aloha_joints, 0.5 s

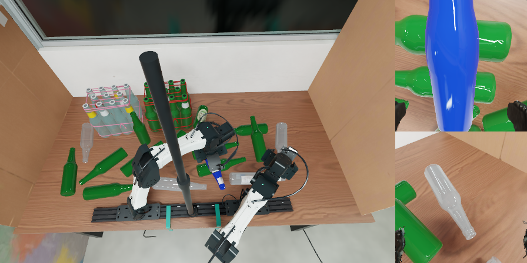R joints -43 19 26 -32 0 1, 162 -405 217, 65 -64 -41, -70 -72 1, 92. L joints -61 112 105 -75 -5 104, 209 -92 175, 15 -6 -99, -26 96 -10, 90. Camera -200 -23 1008, 55 -1 -84, -4 -100 -1
[-1.071, 1.954, 1.839, -1.315, -0.093, 1.813, 0.98, -0.746, 0.330, 0.449, -0.557, 0.003, 0.014, 1.00]

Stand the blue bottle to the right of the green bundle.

[-1.068, 1.978, 1.652, -1.122, -0.111, 1.811, 0.98, -0.746, 0.330, 0.449, -0.557, 0.004, 0.014, 1.00]
